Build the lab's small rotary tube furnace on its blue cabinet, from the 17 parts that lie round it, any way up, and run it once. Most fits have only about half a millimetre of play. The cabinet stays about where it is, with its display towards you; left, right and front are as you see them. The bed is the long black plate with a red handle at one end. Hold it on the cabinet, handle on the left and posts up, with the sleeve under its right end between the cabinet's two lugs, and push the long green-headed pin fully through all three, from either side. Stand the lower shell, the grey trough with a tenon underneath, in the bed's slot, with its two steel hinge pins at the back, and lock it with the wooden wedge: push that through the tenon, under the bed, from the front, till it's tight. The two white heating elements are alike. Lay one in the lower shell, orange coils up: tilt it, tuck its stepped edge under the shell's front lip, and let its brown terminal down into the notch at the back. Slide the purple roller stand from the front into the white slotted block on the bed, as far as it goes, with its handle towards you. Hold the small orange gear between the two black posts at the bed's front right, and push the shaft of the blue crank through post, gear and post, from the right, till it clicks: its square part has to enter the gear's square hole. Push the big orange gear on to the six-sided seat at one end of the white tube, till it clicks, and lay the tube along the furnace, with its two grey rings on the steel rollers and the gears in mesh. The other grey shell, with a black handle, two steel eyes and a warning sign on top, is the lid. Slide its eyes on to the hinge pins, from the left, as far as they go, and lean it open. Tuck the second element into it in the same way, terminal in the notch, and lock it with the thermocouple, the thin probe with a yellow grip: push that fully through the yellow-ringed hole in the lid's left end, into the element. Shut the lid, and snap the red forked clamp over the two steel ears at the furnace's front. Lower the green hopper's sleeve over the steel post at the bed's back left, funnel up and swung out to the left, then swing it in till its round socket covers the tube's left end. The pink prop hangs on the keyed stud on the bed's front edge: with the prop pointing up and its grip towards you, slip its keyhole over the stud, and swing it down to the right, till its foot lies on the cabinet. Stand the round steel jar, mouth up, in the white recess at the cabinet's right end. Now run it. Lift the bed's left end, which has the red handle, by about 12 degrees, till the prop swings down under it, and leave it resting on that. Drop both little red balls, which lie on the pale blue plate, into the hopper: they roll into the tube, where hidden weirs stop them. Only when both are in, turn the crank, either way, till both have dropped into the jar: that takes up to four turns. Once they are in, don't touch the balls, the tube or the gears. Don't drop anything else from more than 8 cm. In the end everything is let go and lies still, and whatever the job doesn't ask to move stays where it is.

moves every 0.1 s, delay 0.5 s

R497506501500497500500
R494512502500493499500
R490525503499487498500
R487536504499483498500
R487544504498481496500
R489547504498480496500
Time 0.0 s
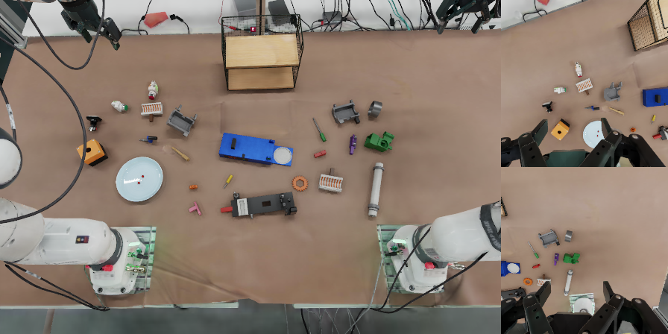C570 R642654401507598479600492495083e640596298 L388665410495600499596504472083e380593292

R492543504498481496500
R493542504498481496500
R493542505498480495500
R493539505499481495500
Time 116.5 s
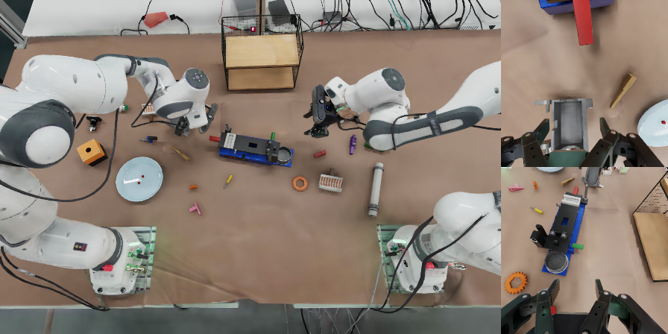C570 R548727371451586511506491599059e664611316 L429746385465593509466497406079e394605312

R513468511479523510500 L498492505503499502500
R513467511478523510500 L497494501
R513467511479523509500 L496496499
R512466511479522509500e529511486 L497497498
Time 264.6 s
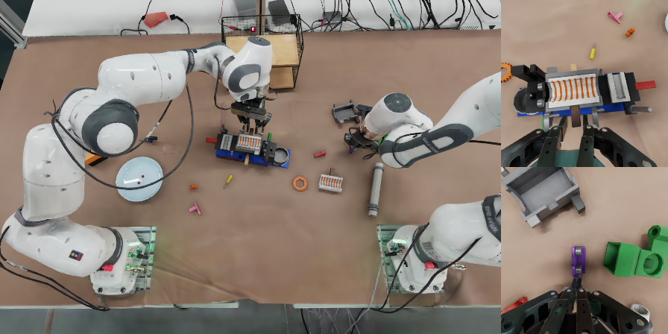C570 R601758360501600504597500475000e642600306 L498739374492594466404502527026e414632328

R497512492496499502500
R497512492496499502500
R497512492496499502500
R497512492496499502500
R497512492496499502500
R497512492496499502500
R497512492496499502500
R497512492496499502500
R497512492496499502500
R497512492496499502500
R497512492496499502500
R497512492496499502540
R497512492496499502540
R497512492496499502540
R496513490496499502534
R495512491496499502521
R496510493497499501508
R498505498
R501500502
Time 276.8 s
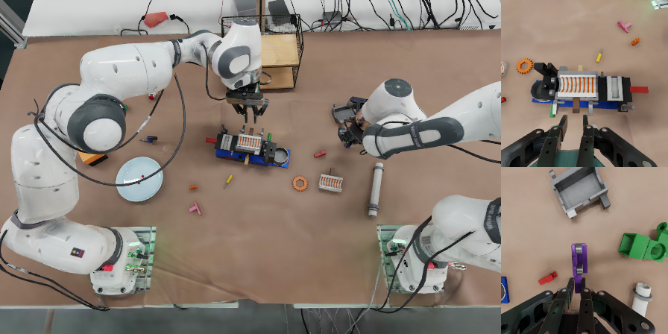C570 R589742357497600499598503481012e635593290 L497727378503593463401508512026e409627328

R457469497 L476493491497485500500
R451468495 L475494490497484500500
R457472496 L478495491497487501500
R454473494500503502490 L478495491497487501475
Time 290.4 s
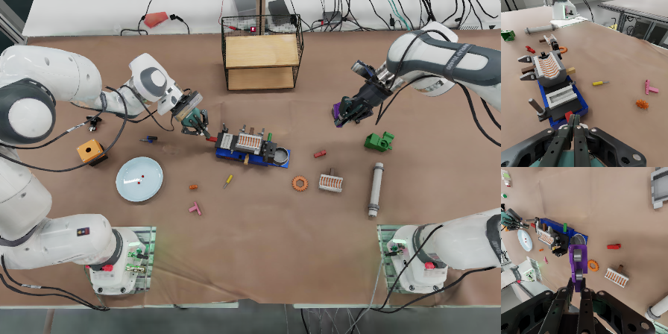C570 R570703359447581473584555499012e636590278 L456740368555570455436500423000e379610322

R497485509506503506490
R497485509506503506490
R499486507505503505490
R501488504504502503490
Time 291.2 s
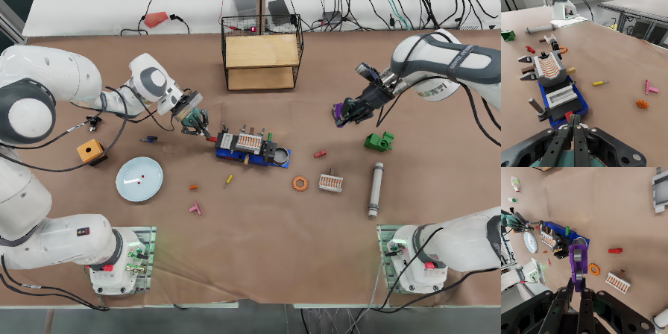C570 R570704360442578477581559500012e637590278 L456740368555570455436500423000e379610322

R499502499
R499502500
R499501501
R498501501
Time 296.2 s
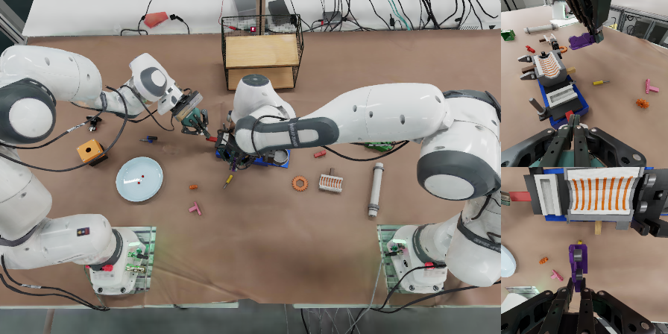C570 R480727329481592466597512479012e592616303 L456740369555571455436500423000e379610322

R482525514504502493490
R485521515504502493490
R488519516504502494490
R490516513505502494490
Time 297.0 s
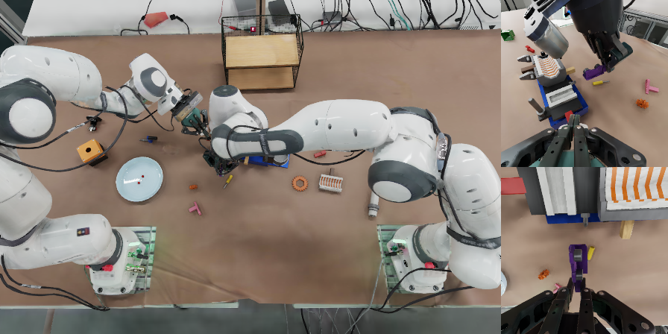C570 R469741330489592463597502476012e578636306 L456740369555571455436500423000e379610322

R499506515505501496490
R499506512505501496490
R498506509505501496490
R498506507505501496490
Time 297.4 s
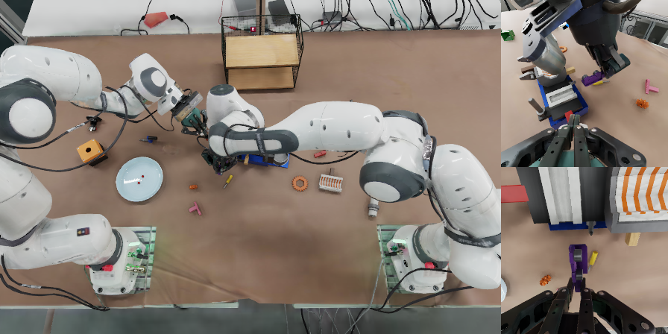C570 R467743333490592463597500475012e576640307 L456740369555571455436500423000e379610322

R499506506505500496490
R499506505505500496490
R499506505505501496490
R497505504504501497490
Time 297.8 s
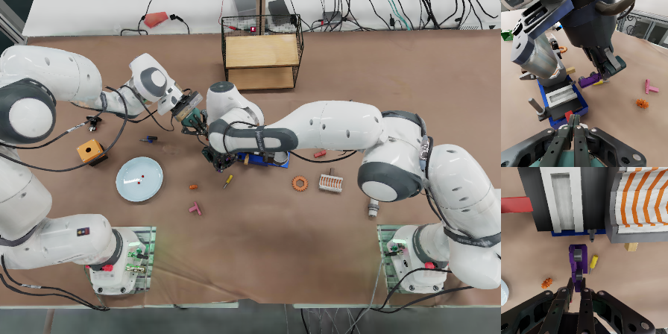C570 R467743335490593463597500475012e576642308 L456740369555571455436500423000e379610322

R497504502503500498490
R498502502
hold
hold
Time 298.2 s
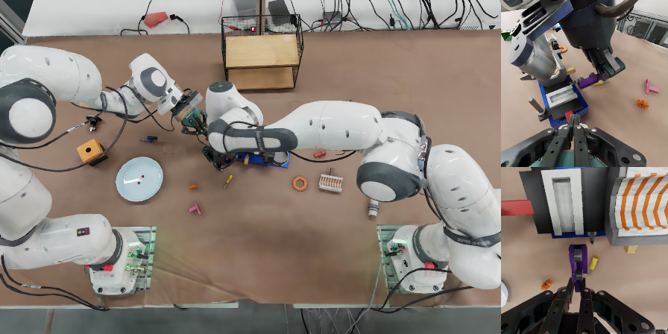C570 R468744336492593464597499475012e576643308 L456740369555571455436500423000e379610322

R502499501
R502499500
R502499499
R501499499
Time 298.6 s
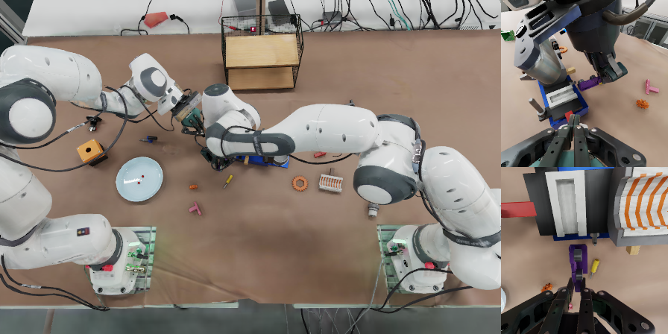C570 R467745336494594467597498474012e574644307 L456740369555570455436500423000e379610322

R501499499
R501499499
R501499499
R501498502 L501503501
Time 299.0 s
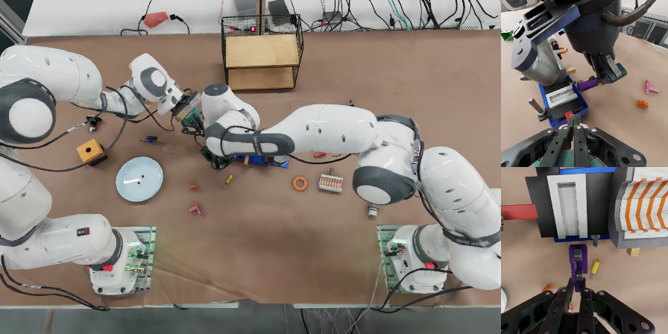C570 R467745337494594468597497474012e574645307 L456740368555570455436500423000e379610322

R500497504499499501490 L501506502499502500500
R499497506 L502509503
R498497507498498501490 L503512505500503501500
R498498505 L503513506500503501500
R496500503 L504514506500503500500
R496502502 L503514507
R495503501 L503514508
R496503500 L503514509
R496502500 L503515509
R497501500 L503515509
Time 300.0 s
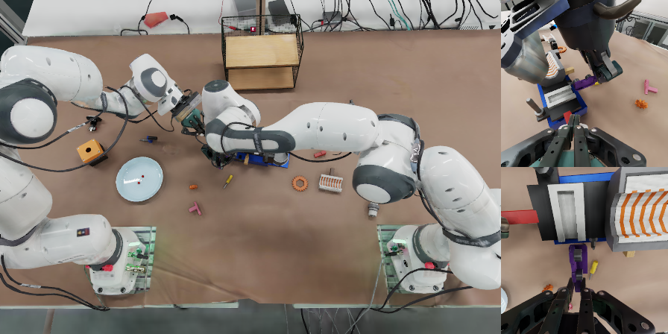C570 R468744338495594467597496474012e575645308 L456740368554570454436499423000e379611322

R498499499 L503515509
R499498499 L503515510501503500500
R499498499 L503516510502503500500
L503516510502503500500
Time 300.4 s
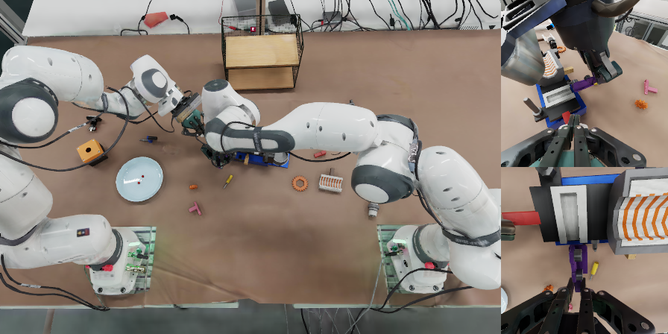C570 R467744339495594467597497475012e574646308 L456741367554570454436499423000e380611323

L503516510502503500500
L503516510502503500500
L503515511502503500500
L503514511503503500500
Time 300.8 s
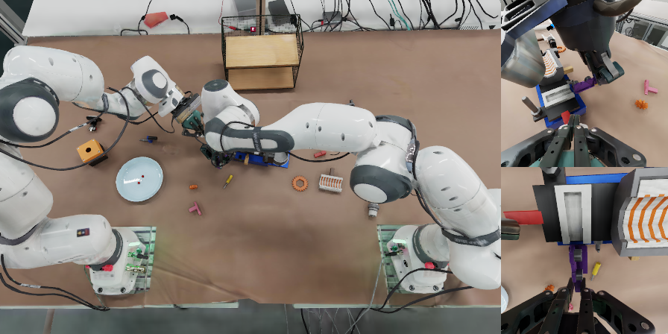C570 R466745339494594466597498476012e574647308 L456742367554570453436498423000e379612323

L502514511503503500500
L502514510503503500500
L502514509502502500500
L502513508
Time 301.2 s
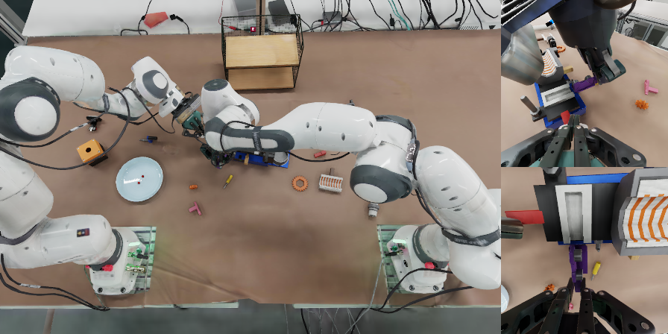C570 R466744339494594466597498476012e574647308 L456743367555569453436498423000e379612324

L502513508
L502513508
L502513508
L502513508
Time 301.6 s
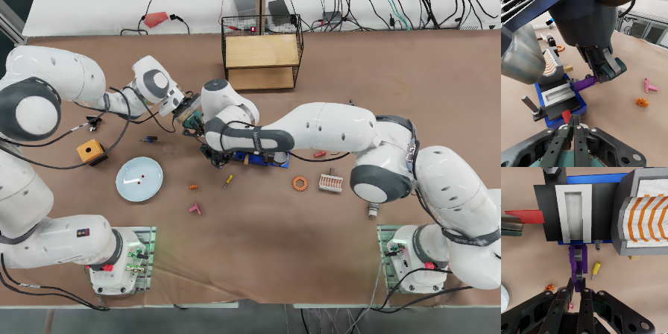C570 R466744339494594466597498476012e574647308 L456743368554570453435498424000e380613324

L502513508
L502513508
L502513508
L502513508
R501498500 L502513508
R502496502 L502513508
R502496503 L502513508
R502496503 L502513508
R502496504 L502513508
R502496504 L502513508
R502496504 L502513508
R502496504 L502513508
R501496504 L502513508
R501497504 L502513508
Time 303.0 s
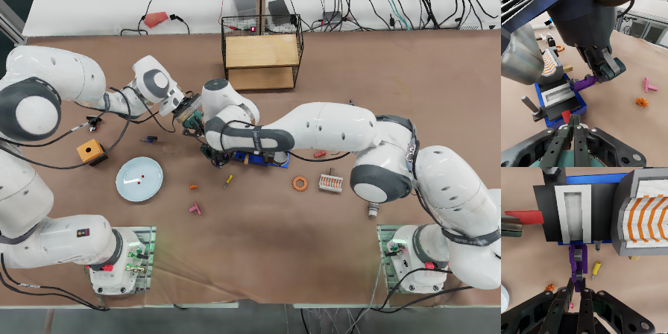C570 R466744339494594466597498476012e574647308 L456743368553570452435498424000e380613324

R501498503 L502513508
R500499503 L502513508
R500500503 L502513508
R500500503 L502513508
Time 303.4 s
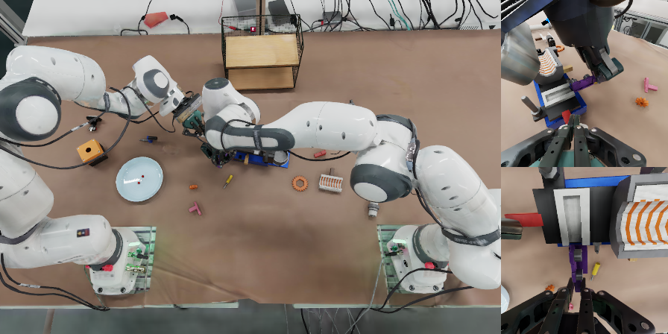C570 R467744340494594466597498476012e574647309 L456743368553570452435498424000e380613324

R500501504 L502513508
R500502504 L502513508
R500502504 L502513508
R500503504 L502513508
R500503505 L502513508
R500503505 L502513508
R500502506 L502513508
R500501506 L502513508
R500500507 L502513508
R500500508 L502513508
R501500509 L502513508
R501500510 L502513508
R501500512 L502513508
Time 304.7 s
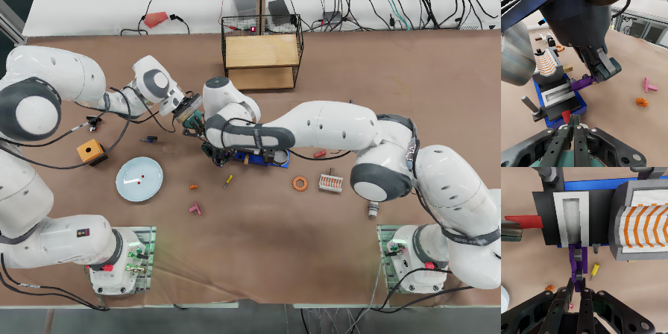C570 R467744340494594465597497476012e575648309 L456743368553570452435498424000e380613324

R502500513 L502513508
R502501514 L502513508
R502501516 L502513508
R502501516 L502513508
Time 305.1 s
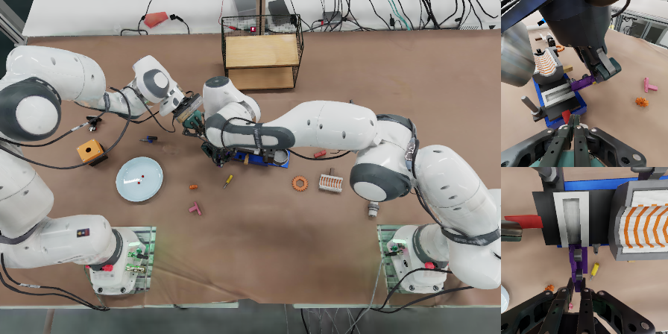C570 R467744340494593465597497476012e574648309 L456743368553570452435498424000e380613324

R502501515 L502513508
R503501515503501500490 L502513508
R503501514503501500490 L502513508
R503501512 L502513508
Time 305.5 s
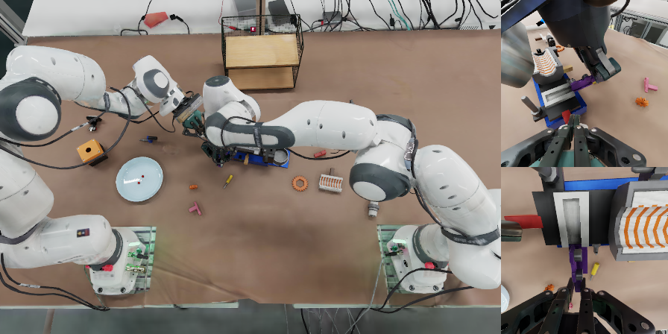C570 R467744340494593464597497476012e574649309 L456743368553570452435498424000e380613324

R503501508 L502513508
L502513508
R500501498 L502513508
R500501498 L502513508
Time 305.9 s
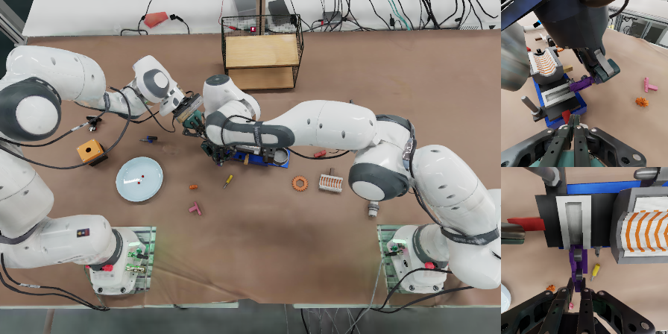C570 R467744342493593464597498476012e574649310 L456743368553570452435498424000e380613324

R500501498 L502513508
R500501498 L502513508
R500501498 L502513508
R500501498 L502513508
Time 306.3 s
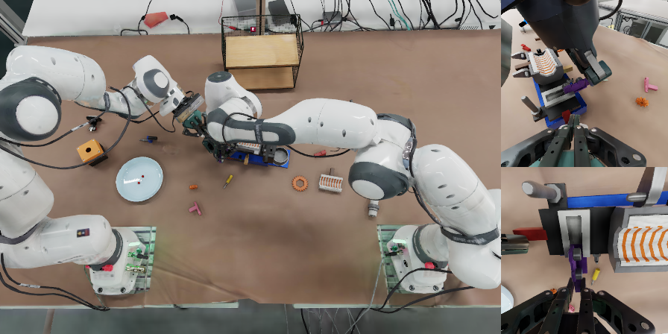C570 R468744345493594465597498475012e575649310 L456743368553570452435499424000e380613324

R500501497 L502513508
R500500496 L502513508
R500500496 L502513508
R500500497 L502513508
R500500497 L502513508
R500500498 L502513508
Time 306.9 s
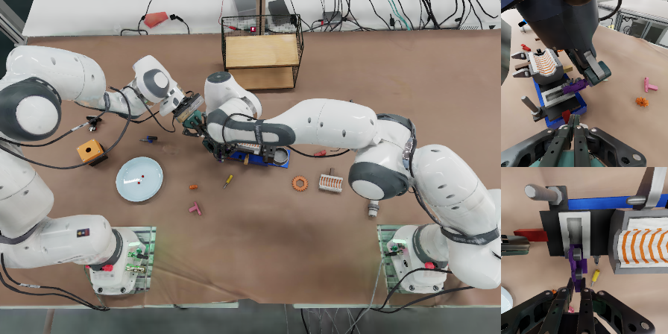C570 R468744345493594466597498476012e575649310 L456743368553570452435499424000e380613324

R500500498 L502513508
R501500498 L502513508
R501500499 L502513508
L502513508
R501500499500500500516 L502513508
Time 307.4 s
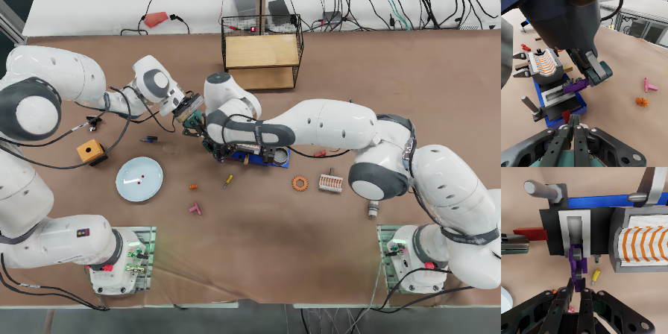C570 R468744345493594467597498476012e575649310 L456743368553570452435499424000e380613324

R501500499500500500516 L502513508
R501500500500500500516 L502513508
R501499500500500500508 L502513508
R500497502 L502513508
R500496503 L502513508
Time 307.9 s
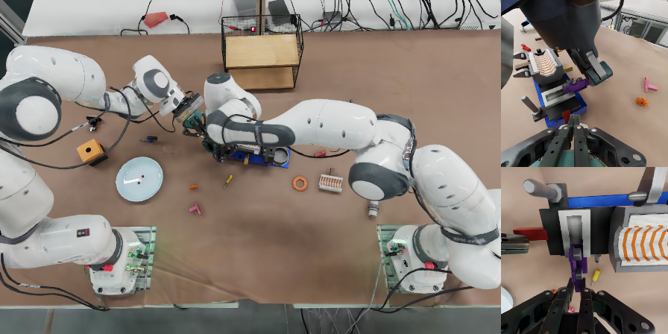C570 R468744345493594467597498475012e575649310 L456743368553570452435499424000e380613324

R500496503 L502513508
R500498502 L502513508
L502513508
L502513508
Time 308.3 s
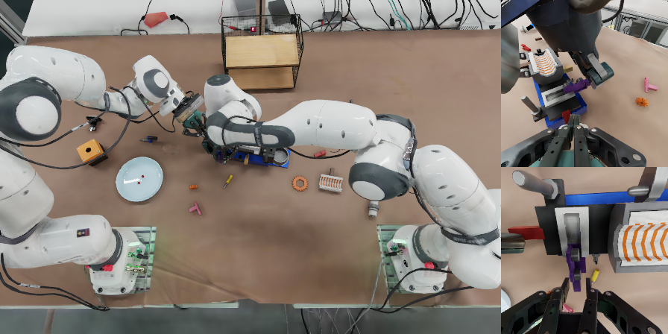C570 R468745344494594466597498475028e575649310 L456743368553570452435499424000e380613324

L502513508
L502513508
L502513508
L502513508
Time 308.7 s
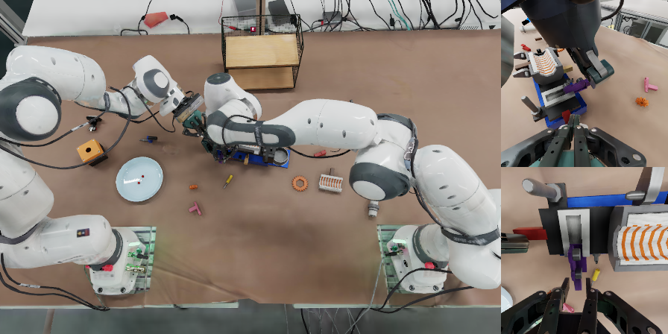C570 R468744345493594467597498475028e575648310 L456743368553570452435499424000e380613324

L502513508
L502513508
L502513508
L502513508
L502513508
L502513508
L502513508
L502513508
L502513508
L502513508
R499501496503499499500 L502513508
R498501492506499499500 L502513508
R498502489510499498500 L502513508
R498501488514500497500 L502513508
R501499489515500496500 L502513508
R503496490515500496500 L502513508
R504495494513500496500 L502513508
R505496496512500496500 L502513508
R505497498512501497500 L502513508
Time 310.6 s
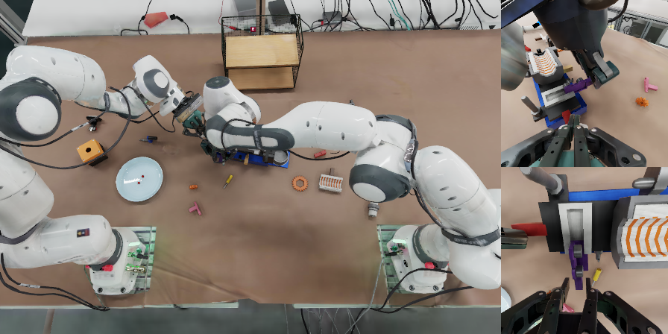C570 R467745342493595470597499476028e574647308 L456743368553570452435499424000e380613324

R504498498512501497500 L502513508
R504497499510500498500 L502513508
R504496501507500499500 L502513508
R503495503505500499500 L502513508
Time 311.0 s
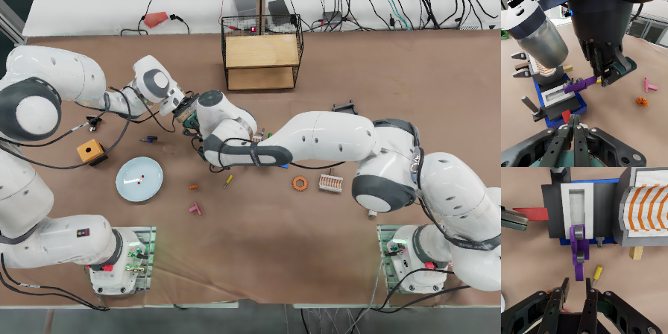C570 R466746338497598480597498476028e573643303 L456743368553570452435499424000e380613324

R504495505505500499500 L502513508
R503495505505500500500 L502513508
R503496504504500500500 L502513508
R502496502503500500500 L502513508
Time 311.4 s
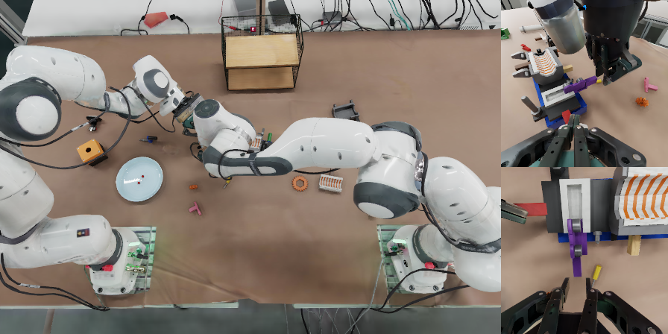C570 R466746336499599487597498476028e572641300 L456743368553570452435499424000e380613324

R502497500 L502513508
R501498500 L502513508
L502513508
L502513508
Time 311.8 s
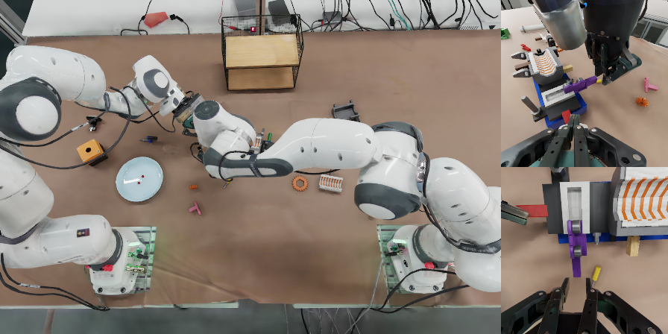C570 R466746337499599489597498476028e572640299 L456743368553570452435499424000e380613324

L502513508
L502513508
L502513508
L502513508
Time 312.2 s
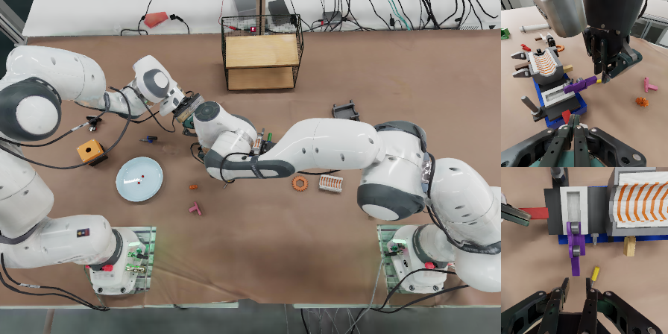C570 R467745337499600491597499476028e573638298 L456743368553570452435499424000e380613324

L502513508
L502513508
L502513508
R498501500500500500472 L502513508
R498501500500500500472 L502513508
R498501500500500500473 L502513508
R498501500500500500488 L502513508
L502513508
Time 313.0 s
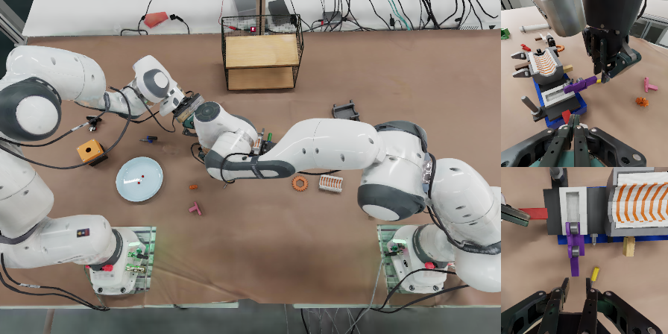C570 R467745337499600491597499476028e573638298 L456743368553570452435499424000e380613324

L502513508
L502513508
L502513508
L502513508
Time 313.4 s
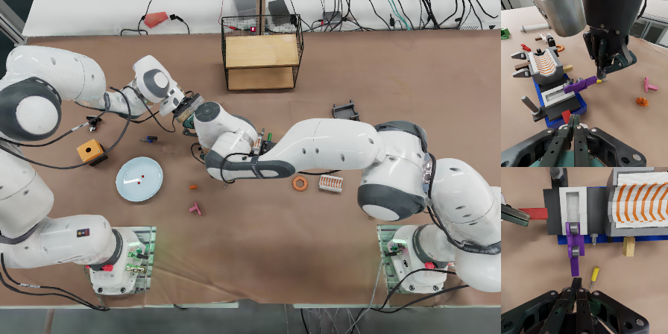C570 R467745337499600491597499476000e573638298 L456743368553570452435499424000e380613324

L502513508
L502513508
L502513508
L502513508
L502513508
L502513508
L502513508
L502513508
L502513508
L502513508
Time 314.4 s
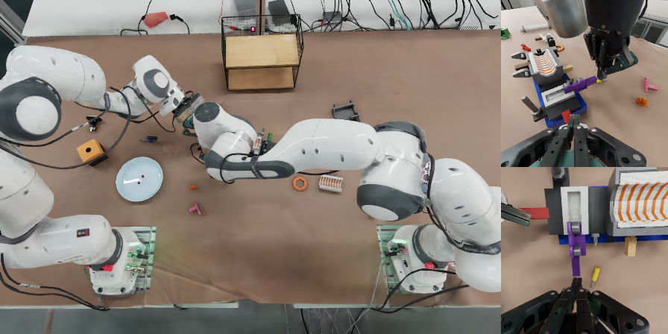C570 R466745337499600491597499476000e572638298 L456743368553570452435499424000e380613324

L502513508
L502513508
L502513508
L502513508
L502513508
R501499501 L502513508
R501499502 L502513508
R501499503 L502513508
R502499504 L502513508
R502500505 L502513508
R503500506 L502513508
R503500507 L502513508
R503500508 L502513508
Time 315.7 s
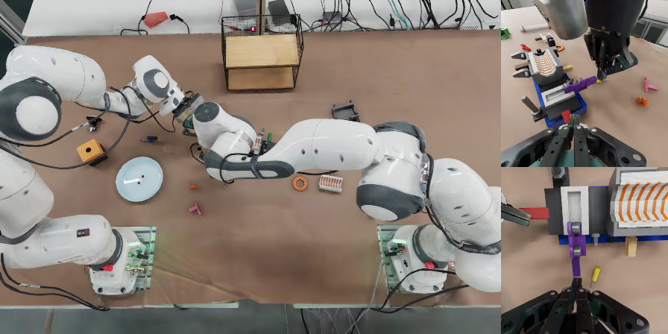C570 R467745338499600491597499476000e572638298 L456743368553570452435499424000e380613324

R502500508 L502513508
R502500508 L502513508
R502501508 L502513508
R502501508 L502513508
R502502508 L502513508
R502502508 L502513508
R502502509 L502513508
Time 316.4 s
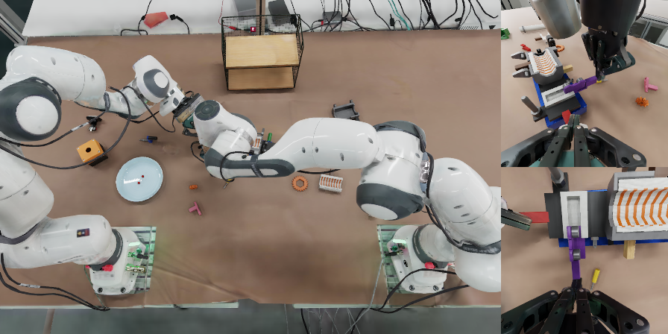C570 R467745339499600491597498475000e572638299 L456743368553570452435499424000e380613324

R502502510 L502513508
R502502510 L502513508
R502503510 L502513508
R501503509 L502513508
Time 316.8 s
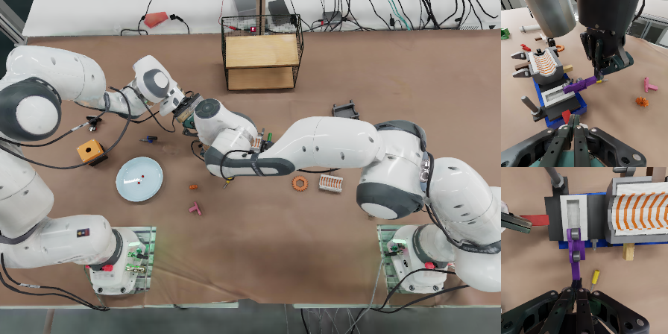C570 R467745340499600491597498475000e573638299 L456743368553570452435499424000e380613324

R501503509 L502513508
R501502509 L502513508
R501502509 L502513508
R502502509 L502513508
